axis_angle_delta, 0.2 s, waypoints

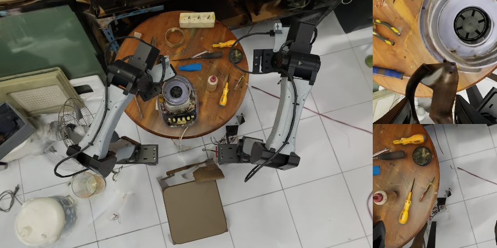R 279 -270 303, 47 2 -88, 2 -100 -1, 98. L 211 123 252, 23 -11 -97, -84 -52 -14, 40. Camera -89 2 1104, 19 0 -98, -1 -100 0

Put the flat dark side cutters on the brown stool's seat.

right position: 0.0 0.0 0.0
left position: -12.0 -4.9 -3.0; rotation: 0.10 0.05 -0.99 39.8; gripper: 2.7
